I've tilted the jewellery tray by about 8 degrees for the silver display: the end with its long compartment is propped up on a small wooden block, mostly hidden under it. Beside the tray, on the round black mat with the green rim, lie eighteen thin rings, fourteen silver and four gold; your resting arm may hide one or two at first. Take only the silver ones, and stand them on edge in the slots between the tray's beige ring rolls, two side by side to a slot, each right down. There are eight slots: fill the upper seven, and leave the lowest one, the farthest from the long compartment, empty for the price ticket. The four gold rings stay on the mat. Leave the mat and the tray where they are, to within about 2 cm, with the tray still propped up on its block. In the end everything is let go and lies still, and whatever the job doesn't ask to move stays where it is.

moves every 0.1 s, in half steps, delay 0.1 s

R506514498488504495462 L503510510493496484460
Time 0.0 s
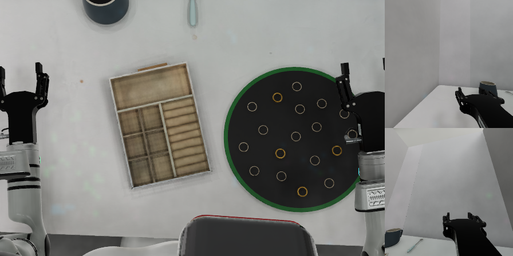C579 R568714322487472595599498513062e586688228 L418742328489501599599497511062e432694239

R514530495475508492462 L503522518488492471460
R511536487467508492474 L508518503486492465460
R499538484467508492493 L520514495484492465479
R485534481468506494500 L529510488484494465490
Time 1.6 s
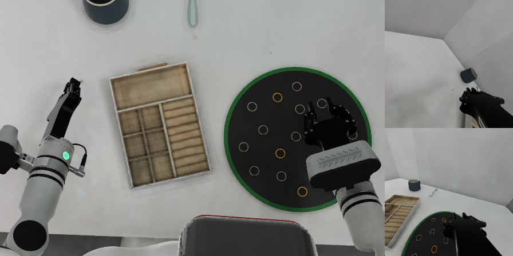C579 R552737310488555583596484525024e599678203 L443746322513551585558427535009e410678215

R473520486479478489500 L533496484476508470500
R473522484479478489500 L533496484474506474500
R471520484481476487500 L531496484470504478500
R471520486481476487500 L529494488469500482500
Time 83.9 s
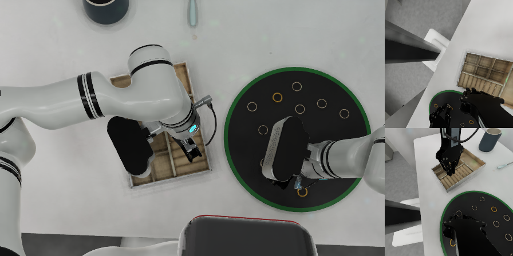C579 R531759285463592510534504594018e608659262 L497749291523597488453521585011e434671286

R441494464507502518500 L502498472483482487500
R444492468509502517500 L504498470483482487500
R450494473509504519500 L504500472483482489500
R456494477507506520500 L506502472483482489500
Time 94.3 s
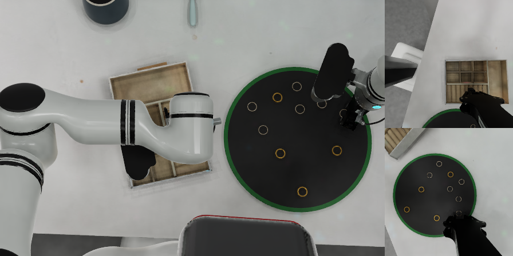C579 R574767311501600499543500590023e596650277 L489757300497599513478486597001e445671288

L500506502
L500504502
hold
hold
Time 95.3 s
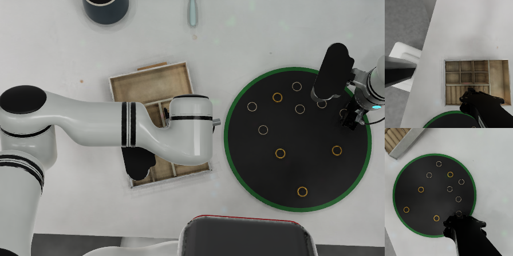C579 R574767311501600500543500590019e596650277 L489760301497599514478485596001e445672287

R500502498500500500494 L500506500
R500502498500500500495
R500502498500500500495
R500502498500500500506
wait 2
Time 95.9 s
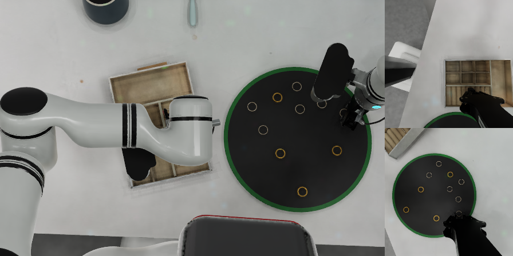C579 R574767312501600500543500590018e597650277 L489761301497599514478485596001e445673287

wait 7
R500490498500498506500 L502496500500500500514
R500478498503496512500 L502492500500500500508
R481472489505496514500 L502474496494494494505
R462474476507496514500 L502458494487488489500
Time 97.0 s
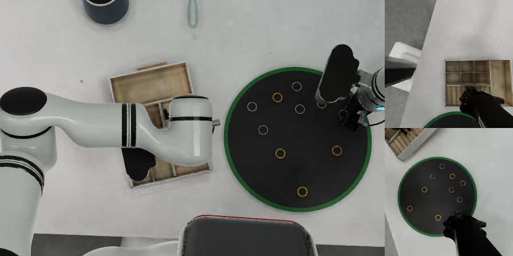C579 R572764310495600501541501591018e600649275 L489759300498599513477487596010e444672287

R446482466505494516500 L498462496487486487500
R452488465505494514500 L498474494487486489500
R450492465505496514500 L501482486485486489500
R446492466505496516500 L505486482485486489500
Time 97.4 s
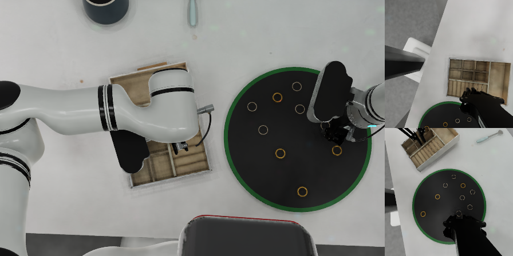C579 R561761303484599504538503593018e606646272 L490753299506600504468498595010e438670288

R446492466505496516500 L505490480487486489500
R447494463505496516500e516518475 L507492478487486487500
R445496464505496514500e516522475 L508492475485484487500
R443496464505498514500 L509494477485484489500
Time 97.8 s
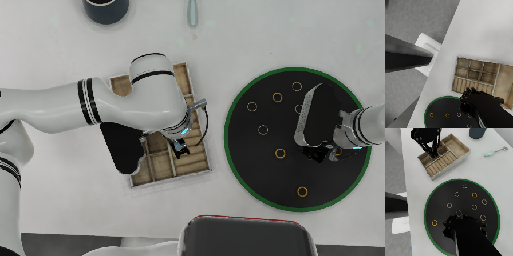C579 R550760296473596507535503594018e609649268 L492750295515599495459511591010e434671286

R437494464505498516500 L509496477485486489500
R441496464505498516500 L508496475485486489500
R441496462507500516500 L509498477485484489500
R439496462507500516500 L511498477485484489500
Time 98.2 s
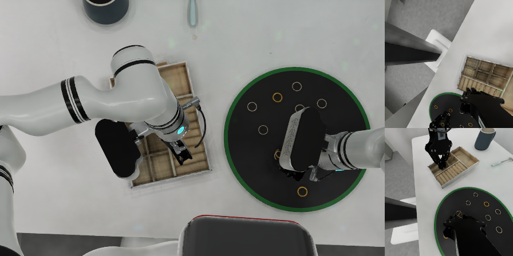C579 R538759288463592510534504594018e611654263 L494749290524596487452523584010e430672283

R437496462505500516500 L508500475485484489500
R437494464505502516500 L510500475485484489500
R439494464507502516500 L510500475483484491500
R444496466507504516500 L511500477483484491500
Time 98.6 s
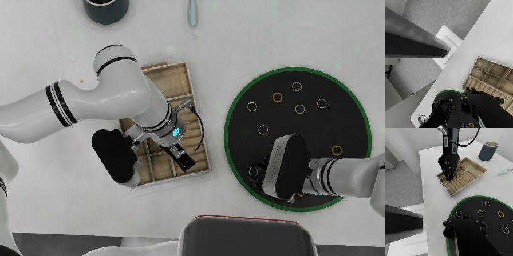C579 R525758281453587514535503594018e611663254 L496749285533592480445536576010e426675279

R452496471507506516500 L513502477485484489500
R458496477507506516500 L512502475485484489500
R465496482507506514500e495524450 L512502475485484491500
R471496484507506514500 L515502477485484491500
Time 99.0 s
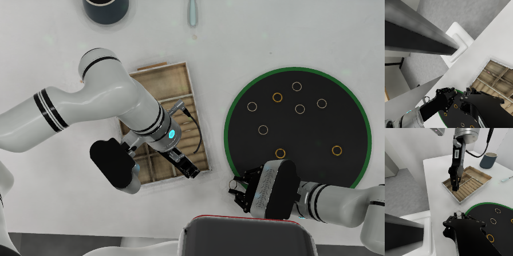C579 R516758275445581521538502593018e610671242 L498749281542587475440547565010e424678275

R477496487509504515500 L515504477483484491500e498522468
R481500489509506513500 L515506477483482491500e500524468
R485500491507506512500 L514506475483484491500
R485498493505506512500 L517506479485482491500
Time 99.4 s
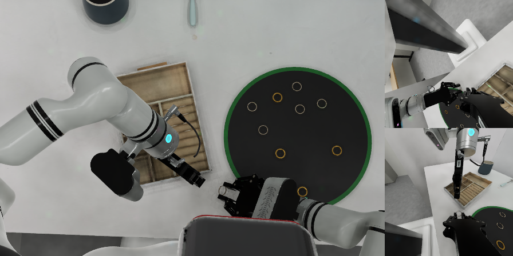C579 R511757273438573528541501591018e609675232 L500750277550582472437557553010e423681269

R490500495504504506500 L515508483485482491500
R489500493502502504500 L515508483483482491500
R486496497 L513508487485484493500
R488496497 L513508491489488493500
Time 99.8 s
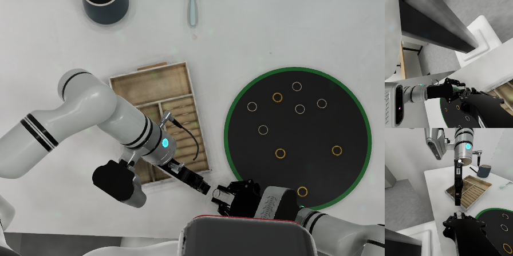C579 R509757271435570531543501590018e608677226 L503752273558576470435565539010e422684264

R492498499 L510504495494494496500
R498498500 L508504495496496498500
L510506495496496496500
L508506497
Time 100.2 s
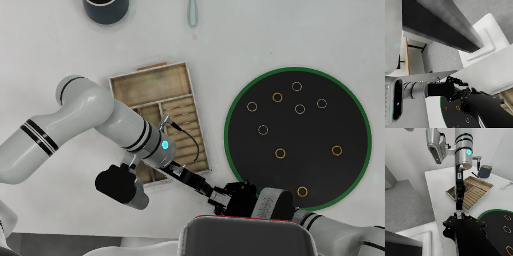C579 R507756271435569531543501590018e607677225 L505753272561573470435568533010e423685262

L508504497
L512506497
L508506495
L504502498
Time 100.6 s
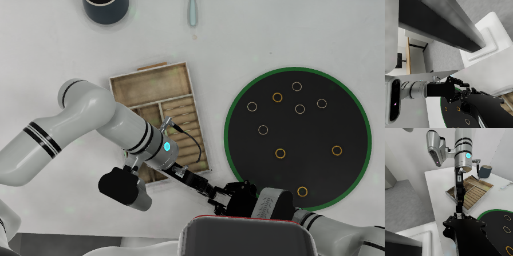C579 R507756271435569531543501590018e607677225 L506755272563572470435569532010e424686261

hold
hold
hold
L504500500500498500490
L504502498500498500490
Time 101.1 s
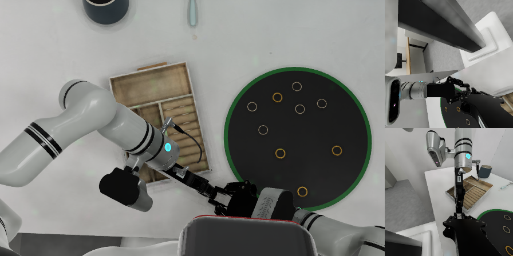C579 R507756271435569531543501590018e607677225 L506755272563572470435569532007e424686261

hold
hold
hold
hold
R500498500500500500514 L500500500
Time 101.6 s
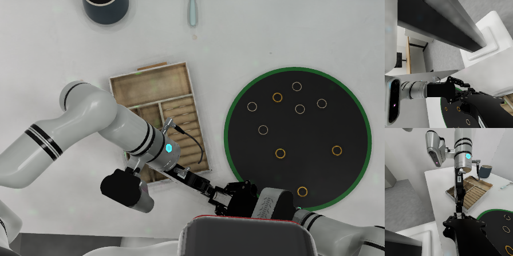C579 R508756271435570531543500590018e607677225 L507755271563572470435570531001e424687261

R500498500500500500506 L500498500
R523500509499500492500 L492494507506508506499
R545504515497500484500 L483492513515516511499
R554504528497500480500 L479492519519520515499
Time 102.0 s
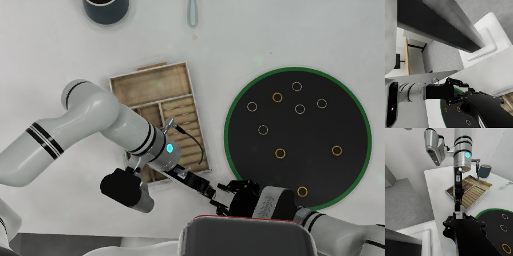C579 R510756272438572531543499590025e608676227 L506754272560574470435567535001e424686262

R550504535497500480500 L482492523519520515499
R547504541497500480500 L484490527519520513499
R545504541495500480500 L486492527517520513499
R543502543495500482500e507470572 L488492527517520513499
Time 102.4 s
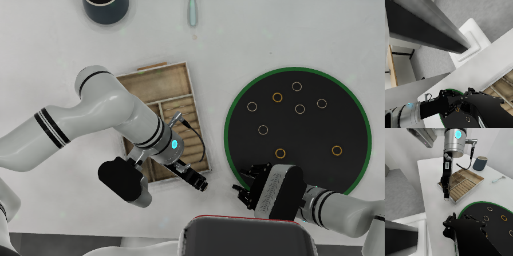C579 R521757279449581529543496590024e611673236 L502753275548583472434555552001e425683269

R543502543495500482500 L490492529519520513499
R547506545495500480500 L490492529519520513499
R545506545495502480500 L492492529519520513499
R543504547495502482500 L492492531519520513499
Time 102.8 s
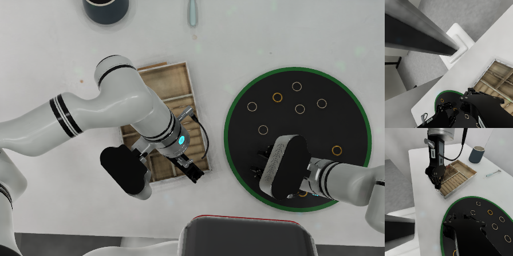C579 R529758288459588525543494590024e611667250 L499752280536590477438541567001e429679276

R543504545493500482500 L494494530517520513499
R543506547491500483500e482456567 L496494530517520513499
R543506549491502483500 L498494530519520513499
R541504549493502482500 L498496530519520513499
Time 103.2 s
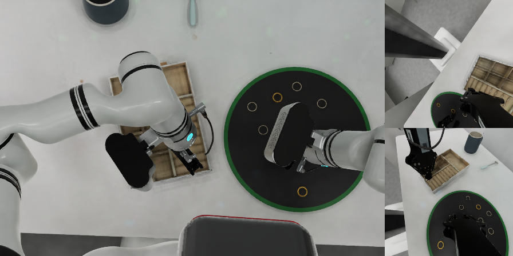C579 R538759298471593520543494590024e608660262 L497751286524596484445527579001e434676282

R541506545491502483500 L498496528517520513499
R535506540489500485500 L498498528517520513499
R528506532489502485500 L500498530517520513499
R520506523489502485500 L500500530517520513499
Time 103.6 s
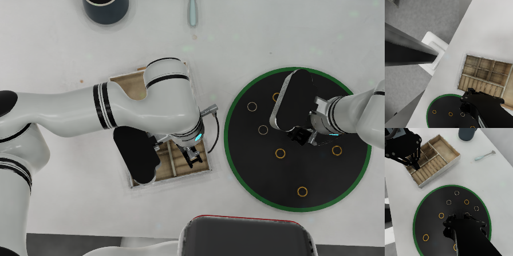C579 R546760307483597515543494590024e602654271 L496751291513599493455512588001e440673286

R515506519487500485500 L502504530519520513499
R509506515487500487500 L502506524519520513499
R507506514487502487500 L503508520517520513499
R505506508487500487500 L503508514515518511499
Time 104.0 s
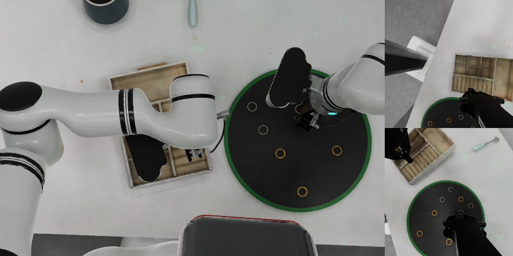C579 R551762312493600506543497590024e594653277 L495753296503600505467496594001e446671288

R502504506489500489500 L505508510513516509499
R498504500494500494500 L504504506506508506499
R498506500 L504506504504504502499
R502508502496500498500 L502510502504504502499
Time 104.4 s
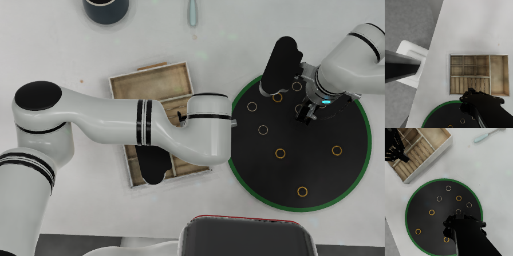C579 R552762313500600501544499590024e586653280 L495755298498599512476488596001e450671288

R500506502 L504508500
R496508498 L502508500
R496510496 L500510502
R498508496 L500508500e505490508
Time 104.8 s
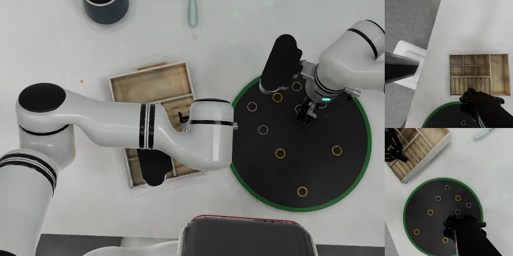C579 R552764314501600500544500590024e584654280 L496756298497599514478486596001e451671288

R498504494 Le505488508
R498504496 L502498506
R498502496 L502498504
R498502496 L502498502
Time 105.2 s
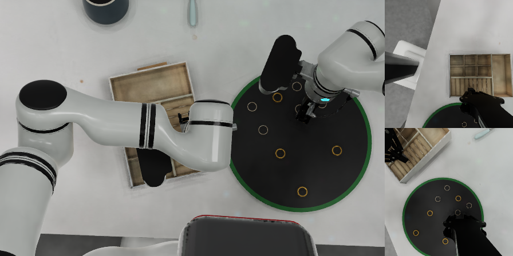C579 R552765314500600500544500590024e583655280 L496757298497599513478486596001e451670289

R498500496
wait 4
R500502498
R500504498 L500502502
R500506500 L498504502
R502506502 L498504502
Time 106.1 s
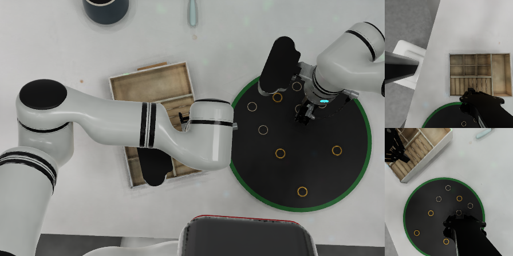C579 R552765313500600499544501590024e583655280 L496757298497599513478486597001e451670289

R502506500 L498504502
R500506500 L498506500
R500506500 L500508500e504492506
R502506502 L500508500e505490508
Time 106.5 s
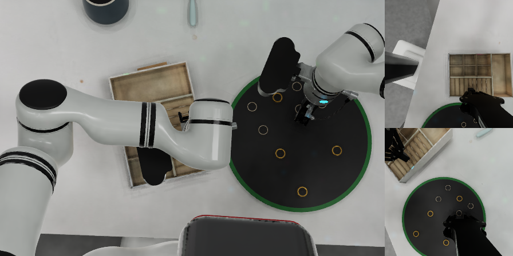C579 R552766313500600499544501590024e583656280 L496758299497599514478486597001e451670289

R502504502 L500506500
L500506500
L500506500
L500506500
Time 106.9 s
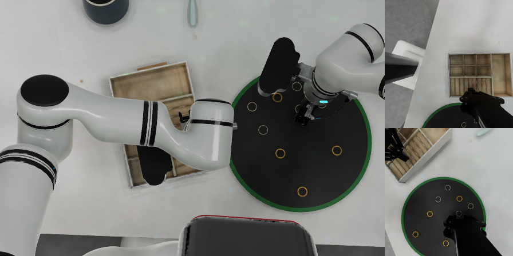C579 R552767314500600499544501590023e582656280 L496758299497599514478486597001e451669290

L500506500
L500506500
L500506500
L500506500
L500506500
L500506500
L500506500
L500506500
L500506500
L500500500
L500494498
L500494498
hold
L500502500
L500504500
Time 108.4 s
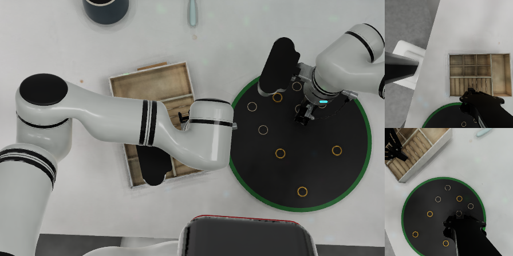C579 R552767314500600499544501590023e582656280 L496757298497599513478486597001e451668290

L500506500
L500506500
L500506500e504492506
L500508500e504492506
hold
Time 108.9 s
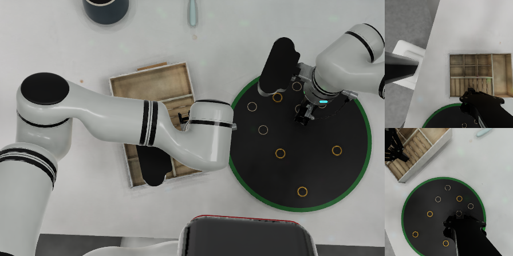C579 R552767314500600499544501590023e582656280 L496759298497599513478486597001e452668290

hold
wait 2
R500502500500500498495 L500506500500500500506
R500502500500500498495 L500510502
R500504498500498500492 L500512502
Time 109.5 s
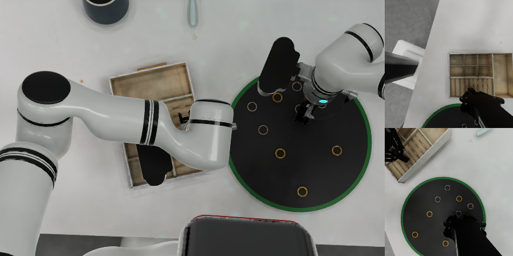C579 R552767314501600499544500590020e582656280 L496759299497599513478486596001e452668291

R500504498500500500493 L498514500
R500502498500500500494 L498510500
R500502496500500500495 L500504500
R500502496500500500495
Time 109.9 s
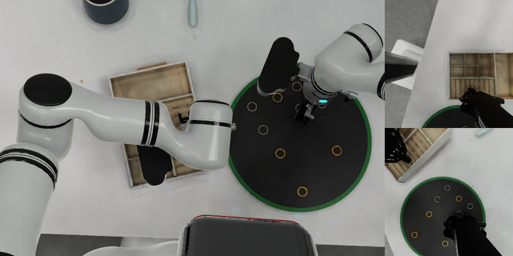C579 R552767314501600500543500590018e582656280 L495761299497599513477486596001e452668290

R500502496500500500506
hold
hold
hold
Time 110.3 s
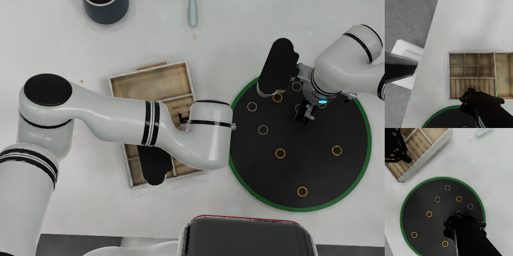C579 R552767314501600500543499590018e583656280 L495761299497599513478486596001e452668290

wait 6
R500490498500498506500 L500496498500500500514
R500478498501496512500 L500492498500500500509
R487472487503496516500 L500474496494494496505
R472474470503496518500 L500458494487488491500
R459480457503494520500 L498462496487486489500
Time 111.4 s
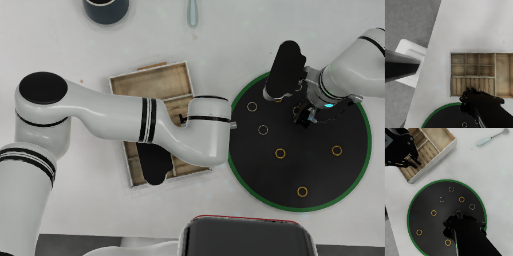C579 R549763310492600500540503591018e590655278 L497758298500600510475490596011e450668291

R461486460505494520500 L494472494485484489500
R459490457505494520500 L495480486483484489500
R461492456505496518500 L497484482483482489500
R459494457505498518500 L501488478483482487500
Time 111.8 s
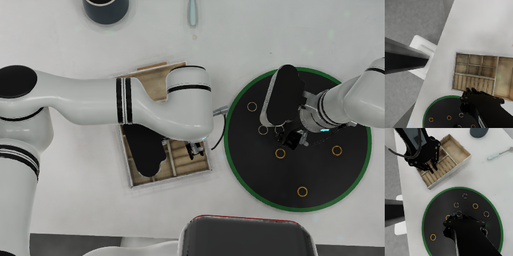C579 R539760301477597502536506593018e599656273 L497752296508600499464503593011e443666292

R457494457505498518500e528526462 L500490476483484487500
R457496455505498518500e525528460 L500492474481484489500
R453496453505500518500 L500492474481482489500
R453496453507500518500 L500496476483482489500
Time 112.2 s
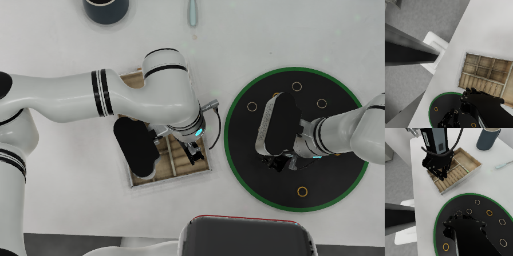C579 R530759291465593506534507594018e604660265 L498750291518598488454519587011e437667290

R453494453507502518500 L500498474483482489500
R453496455507502518500 L504496472483482487500
R451496457509502517500 L504498474483482487500
R459496463509504517500 L502500474483482489500
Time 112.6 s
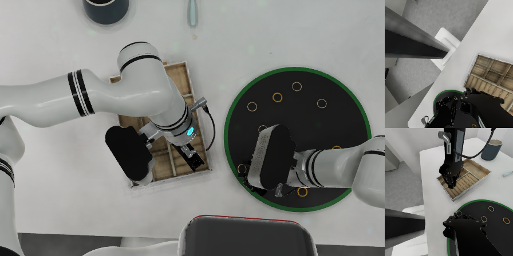C579 R520758282453588511534507594018e607667255 L499749286528594480446533577011e431670286

R464494466509506517500 L502500474483482489500
R472496476511508515500 L504500474483482489500
R475496480511506517500 L506502474483480489500
R481498483511508517500 L506504474483480489500
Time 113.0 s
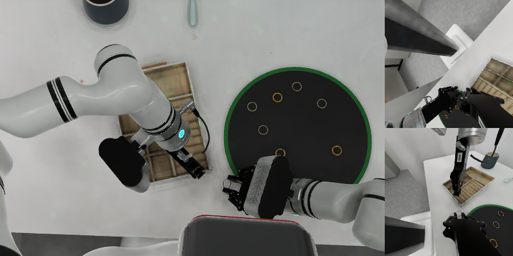C579 R513757276444580519537504593018e608673241 L500749280539588474440546565011e426673281

R487498489511508515500 L506504474483482489500
R487500489509508511500 L508506475485480489500
R489498493509506511500 L511508477485480489500e487528457
R489498493507504508500 L511508477483480489500e491528456
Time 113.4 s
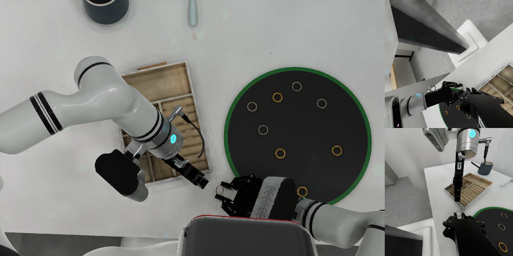C579 R510757273437572528542502591018e608676229 L502750276550582471436557551011e421677274

R491500493504502504500 L511510479483480489500
R488496495 L511508485485482489500
R490496495 L511508489487486491500
R494498498 L508504493494492496500
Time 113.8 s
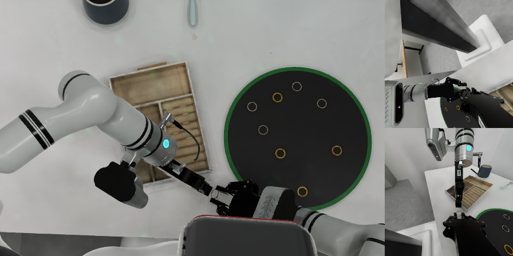C579 R508756271435570530543501590018e607677224 L504752273559575470435567537011e420681267

L508502495496494498500
L508506495496496496500
L506506496
L508504495
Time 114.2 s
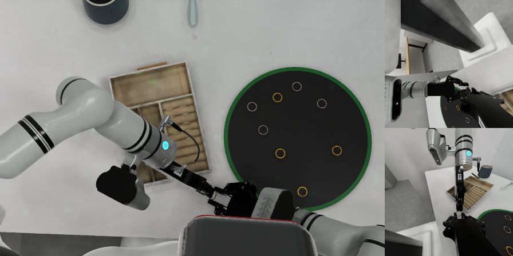C579 R507756271435570530543501590018e606678224 L505754272562572470435569532011e420683265

L510506495
L506506496
hold
hold
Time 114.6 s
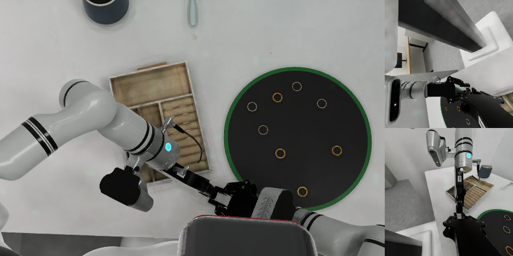C579 R507756271435570531543501590018e606678224 L506755272563572470435570531011e421683265

hold
hold
L500502498500500500489
L502502498500500500489
hold
